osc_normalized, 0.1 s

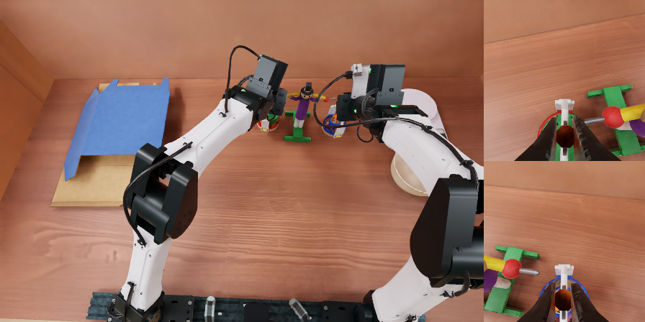R 523 -234 166, 73 10 -68, 12 -99 -1, 13. L 546 -31 161, 70 -20 -69, -27 -96 0, 12. Camera 49 6 752, 44 5 -90, 3 -100 -4

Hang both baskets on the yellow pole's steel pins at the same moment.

[0.005, 0.008, 0.002, 0.000, 0.001, -0.004, 1.00, 0.000, 0.000, 0.000, 0.000, 0.000, 0.000, 1.00]
